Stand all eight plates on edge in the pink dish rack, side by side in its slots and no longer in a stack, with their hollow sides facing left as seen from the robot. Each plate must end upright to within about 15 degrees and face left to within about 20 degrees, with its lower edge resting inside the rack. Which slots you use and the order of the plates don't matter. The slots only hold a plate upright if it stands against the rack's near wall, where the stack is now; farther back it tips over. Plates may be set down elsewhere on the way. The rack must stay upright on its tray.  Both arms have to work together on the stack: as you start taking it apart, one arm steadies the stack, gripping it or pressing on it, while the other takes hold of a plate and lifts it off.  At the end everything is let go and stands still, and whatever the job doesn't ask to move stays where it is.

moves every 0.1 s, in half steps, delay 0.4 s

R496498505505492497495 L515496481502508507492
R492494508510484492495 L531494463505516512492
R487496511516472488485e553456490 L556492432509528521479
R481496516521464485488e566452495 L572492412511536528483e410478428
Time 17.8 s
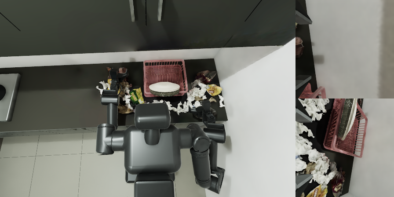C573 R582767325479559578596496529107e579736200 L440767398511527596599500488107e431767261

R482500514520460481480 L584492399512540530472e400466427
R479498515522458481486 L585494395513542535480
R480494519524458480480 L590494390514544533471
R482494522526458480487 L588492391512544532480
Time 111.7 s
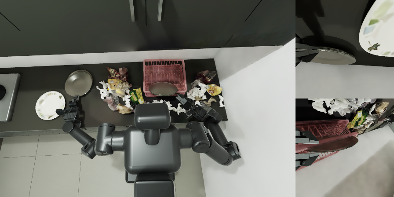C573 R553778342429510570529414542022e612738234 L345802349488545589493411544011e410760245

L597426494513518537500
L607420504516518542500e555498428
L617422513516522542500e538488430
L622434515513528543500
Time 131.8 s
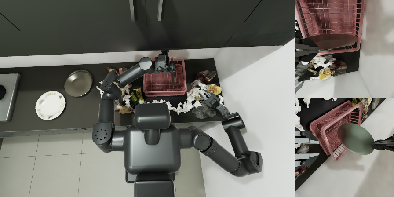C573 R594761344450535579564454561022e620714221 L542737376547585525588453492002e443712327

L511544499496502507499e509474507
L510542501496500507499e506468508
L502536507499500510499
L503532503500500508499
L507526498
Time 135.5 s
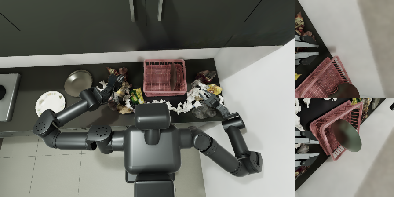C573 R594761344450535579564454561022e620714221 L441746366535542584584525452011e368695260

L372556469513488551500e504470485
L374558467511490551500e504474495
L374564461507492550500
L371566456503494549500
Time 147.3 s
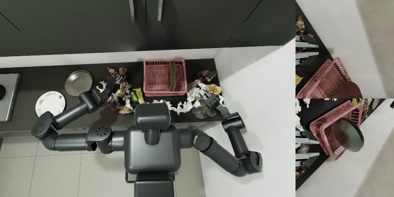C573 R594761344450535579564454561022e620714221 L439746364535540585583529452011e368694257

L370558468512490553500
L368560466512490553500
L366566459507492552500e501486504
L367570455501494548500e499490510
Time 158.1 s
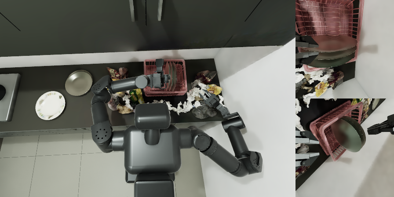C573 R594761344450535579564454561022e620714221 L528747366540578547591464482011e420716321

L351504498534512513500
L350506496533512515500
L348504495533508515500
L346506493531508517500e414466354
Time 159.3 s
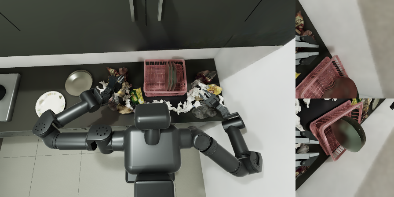C573 R594761344450535579564454561022e620714221 L442746365536541584584525452011e368695260

L370558468513488551500
L372560467511490551500e502476494
L371564464508492552500e501484502
L370574458503494551500
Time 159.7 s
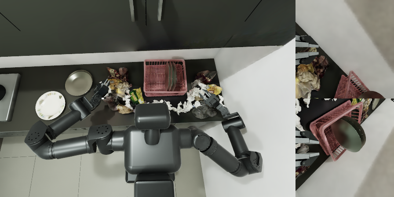C573 R594761344450535579564454561022e620714221 L414754361519536591571559462011e368688248

L371576456501494548500
L373576457497496543500
L378580454490498537500
L382582453485502533500
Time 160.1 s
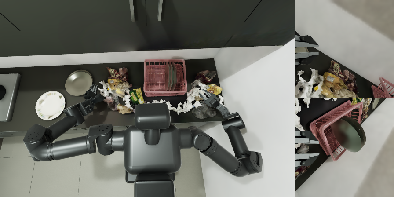C573 R594761344450535579564454561022e620714221 L389764355501532595546584471011e368685246

L385586450479504530500
L395590461480504526500
L404594473483502524500
L446584502488502513500
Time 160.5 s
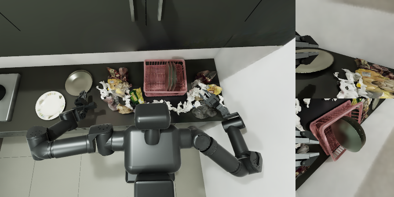C573 R594761344450535579564454561022e620714221 L365778346492534594522592468011e368688248

L482568522495500503500
L502538521
L502514507
hold
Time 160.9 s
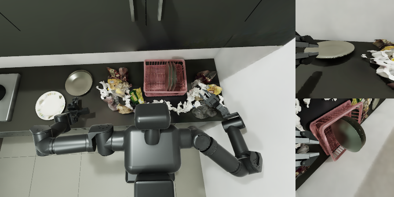C573 R594761344450535579564454561022e620714221 L346795342487543589507590457011e367695252

hold
hold
hold
hold
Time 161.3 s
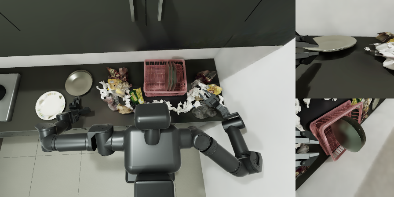C573 R594761344450535579564454561022e620714221 L346800344488544589507590457011e368701256

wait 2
L498508516499500502500
L495516532
L500514537
L501508534
L501504527
L501502525
L502500517502502501488
L502500509502502501488
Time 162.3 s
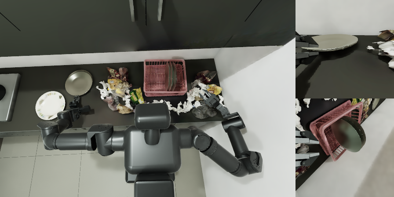C573 R594761344450535579564454561022e620714221 L345803349487544589506590456011e368705259

L503500505500502500495
L503500503
hold
hold
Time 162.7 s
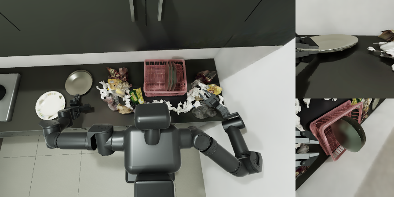C573 R594761344450535579564454561022e620714221 L345803352487544589506590457002e369706260

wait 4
L500474500
L500448500
L524412503508498494499
L553396504512496487499
L588396505516496480499
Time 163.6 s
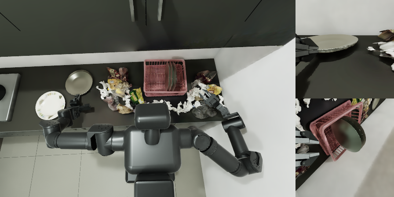C573 R594761344450535579564454561022e620714221 L346802352488545589506590456002e369704259

L603402503520496474499
L615408505519496470499
L614412507513498468499
L619414512508500463499
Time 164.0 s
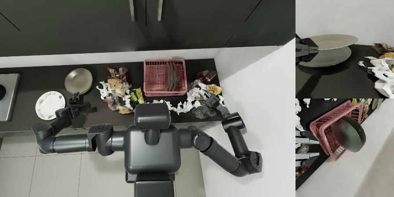C573 R594761344450535579564454561022e620714221 L355785352489540591514591462002e368694252

L620418514505500460499
L623422519498504456499
L627426522494506453499e503476497
L623424528493508450499e501486504
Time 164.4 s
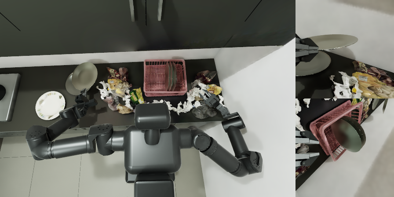C573 R594761344450535579564454561022e620714221 L378768353496533594537588471002e368685246

L626436524487510451499
L624436526487510451499
L631432528489510449499
L632436526486506453499
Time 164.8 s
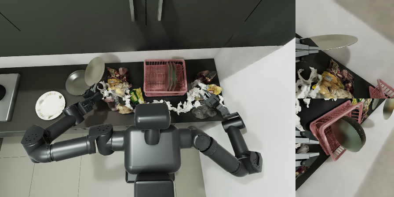C573 R594761344450535579564454561022e620714221 L403755357510538592564569465002e369682245

L636438525481506455499
L643436523480504461499
L641436522480502466499
L647440518477500469499
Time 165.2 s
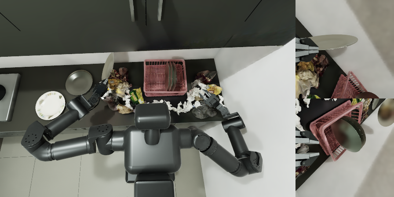C573 R594761344450535579564454561022e620714221 L427745362527543586582537456002e368686250

L645446517474498472499
L647446516473496478499
L647450516470494481499e588570661
L650452512467496483499e609556654
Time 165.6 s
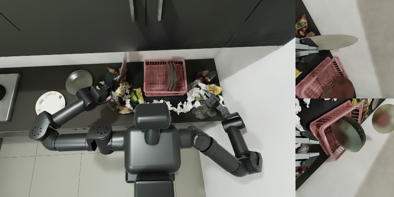C573 R594761344450535579564454561022e620714221 L453736365537551578589505454002e370697269

L651456508466496480499
L649458508465494482499
L647462507465494484499
L636488504468494487499
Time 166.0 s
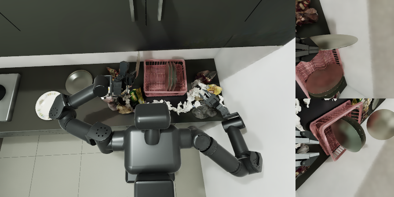C573 R594761344450535579564454561022e620714221 L481729367540563566591483461002e385709297

L622514502472494488499
L590552498477496492499e563508528
L564572495483498493499e537514510
L540574497488498497499
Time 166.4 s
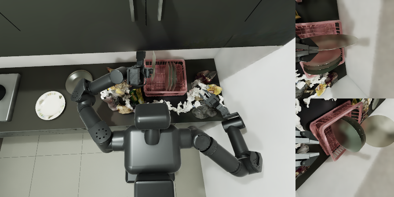C573 R594761344450535579564454561022e620714221 L508723370544573552590465473002e406712317

L536564496490498497499
L522538496494500498499
L507516496
hold
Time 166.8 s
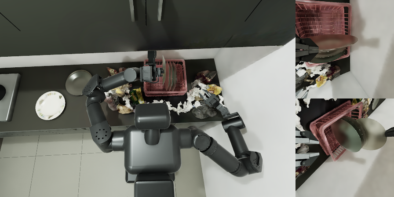C573 R594761344450535579564454561022e620714221 L523734370547576544588457481002e418714322

hold
hold
L504518499498498501499
L506532500499496504499
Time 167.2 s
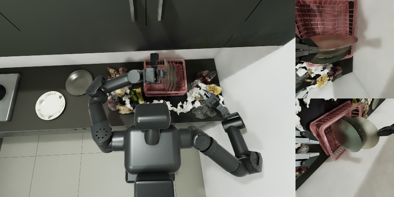C573 R594761344450535579564454561022e620714221 L525738369547577543588456482002e420717322

L509544496
L512546495498498506499
L509544496498498506499e510502503
L510538494498498506499e509498505
L506530500
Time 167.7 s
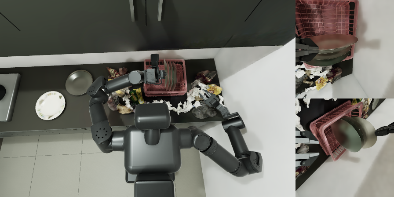C573 R594761344450535579564454561022e620714221 L526743370545578544589458483002e421718322

L506526500501500504499
L504516499
L505508495
L503500497
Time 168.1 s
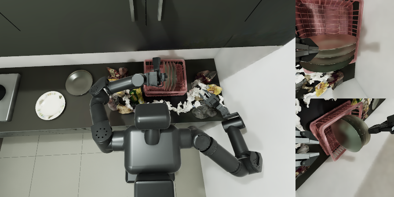C573 R594761344450535579564454561022e620714221 L527751369542580544591461485002e423720322

L502500499
hold
L502502499498500499514
L501502498498500499511
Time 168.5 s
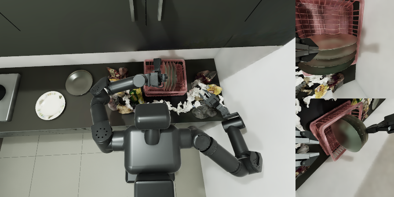C573 R594761344450535579564454561022e620714221 L528753369541580544591462485002e424720322

L501500498500500500508
hold
hold
hold
L487482488
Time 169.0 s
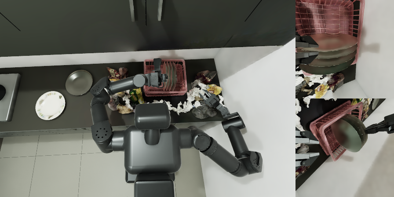C573 R594761344450535579564454561022e620714221 L528753369541580544591462485011e424720322

L475462479
L430462485515504504500
L391474495529510508500
L363490500536510512500
L357494500538510513500
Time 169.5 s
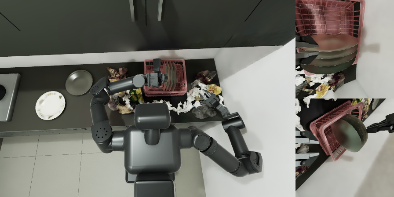C573 R594761344450535579564454561022e620714221 L526750367541581543591462485011e419719320

L354500497536512514500
L349500498536510514500
L349500498538510514500
L350502496537510516500
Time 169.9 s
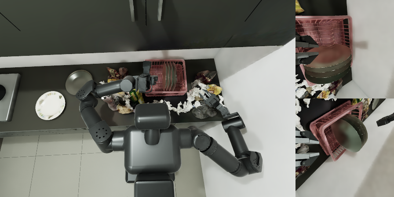C573 R594761344450535579564454561022e620714221 L503746366540570558591473469011e400715310

L348506494534508520500
L349510492532506521500
L350520486529504524500
L350528481525502530500
